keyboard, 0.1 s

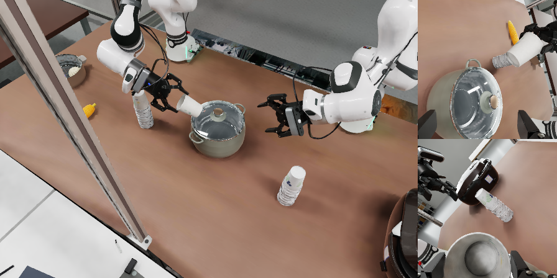R -104 766 757, 84 37 -41, -54 69 -49, 75. L 183 747 661, -75 57 34, -33 -77 55, 89. Camera 1090, 0 80 61, 100 1 0

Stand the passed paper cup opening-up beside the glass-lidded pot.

R> a4 f9 s5 q2 j5 x40 L> d12 f5 s11 k2 l4
